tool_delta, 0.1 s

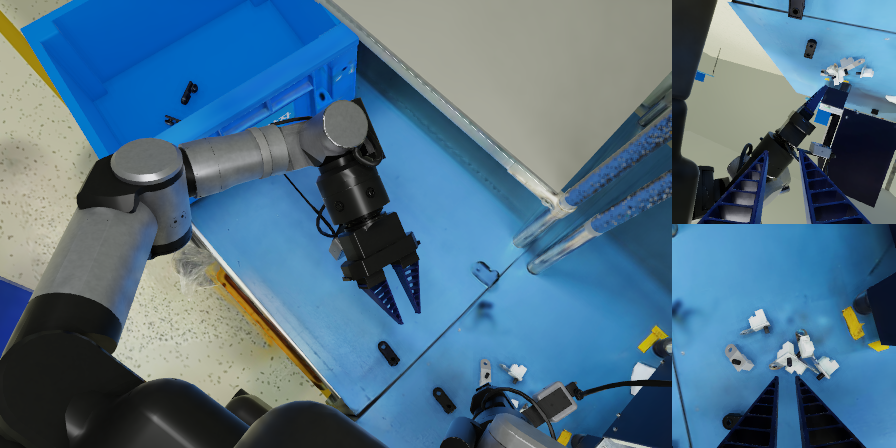R 268 947 -57, 35 91 20, 53 -1 -85, 19. L 103 835 90, 39 35 -85, 80 33 50, 32. Camera 1012, 0 97 26, 100 0 0

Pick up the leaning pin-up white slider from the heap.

R499502507499501498501 L500500501500500500499
